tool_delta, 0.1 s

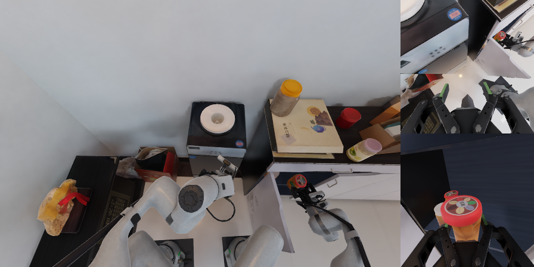R 586 1169 323, -24 14 96, 97 1 24, 71. L 59 777 218, 29 88 38, 79 0 -61, 86. Camera 1305, -3 86 51, 100 4 0

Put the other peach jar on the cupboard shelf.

R491519548498500500460 L500500500500500500500
